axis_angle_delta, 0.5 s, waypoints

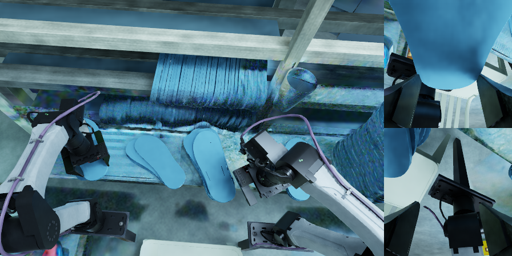R 98 -208 171, 14 9 -99, 48 -88 -1, 86. L 156 324 119, 3 1 -100, 50 -86 1, 79. Camera -93 1 858, 50 1 -87, 7 -100 3

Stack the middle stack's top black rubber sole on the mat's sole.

right position: -1.0 6.4 -0.4; rotation: -0.43 -0.07 0.90 1.3; gripper: 8.7
left position: 1.3 5.8 -5.2; rotation: -0.05 0.39 -0.92 4.4; gripper: 3.7
